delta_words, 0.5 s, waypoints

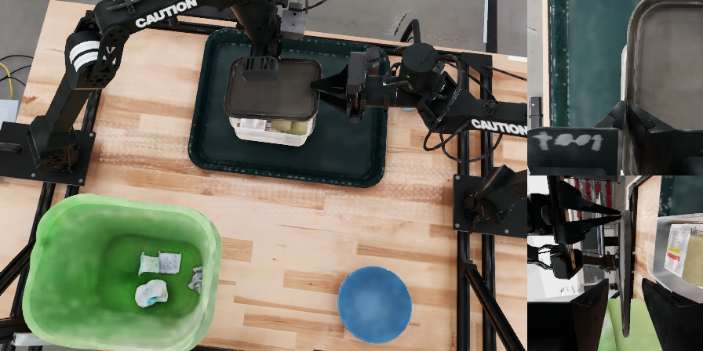R 112 751 362, -97 22 14, 22 98 -2, 31. L 33 756 438, 32 95 -4, -14 1 -99, 2. Camera 953, 1 97 25, 100 -1 0

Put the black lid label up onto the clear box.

R left 2 down 1 tipaway 0 close 31 L right 0 close 2
